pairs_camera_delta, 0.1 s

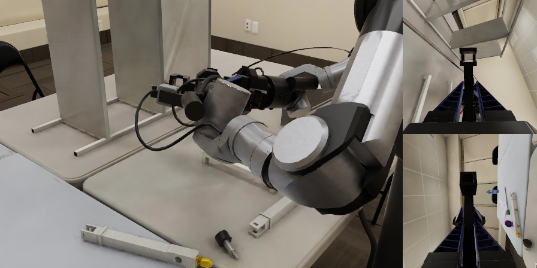R 35 -102 1075, -82 1 -57, -17 95 26, 22. L 2 -107 1056, -16 -29 94, 16 -95 -26, 33. Camera 640, 0 -89 -45

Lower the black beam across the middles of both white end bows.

R: position x=+0 y=+0 z=+0 rotation rx=+0.1 ry=+0.0 rz=+0.0 grip=-22 | L: position x=+2 y=+3 z=-7 rotation rx=+0.0 ry=+0.0 rz=+0.1 grip=+1
